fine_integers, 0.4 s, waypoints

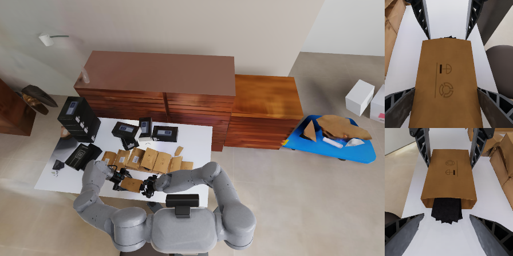R 302 283 24, 14 69 -71, 98 -20 0, 65. L 326 384 23, -11 -55 -83, -98 20 -1, 75. Camera -111 -40 1357, 54 1 -84, -1 -100 -1
30234,28295,2405,-19583,-15939,-8078,6497,32588,38409,2337,16585,-20447,5208,7507

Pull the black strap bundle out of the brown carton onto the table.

30346,28719,1950,-19570,-15948,-8086,5514,32571,38411,2331,16582,-20450,5202,6428
